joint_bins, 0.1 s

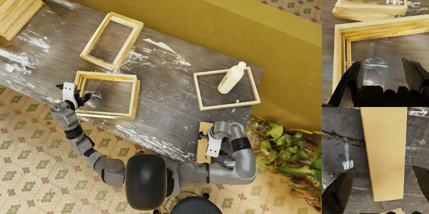R joints -104 -110 103 -11 3 -67 71, 144 -254 62, -10 3 -99, 25 97 1, 80. L joints -53 62 14 16 6 71 -73, 356 317 132, 75 -25 -62, -29 -96 4, 50. Camera 30 -41 917, 31 1 -95, 0 -100 -1

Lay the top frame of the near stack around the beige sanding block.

131 127 129 142 141 139 135 254 129 131 134 143 129 116 131 152
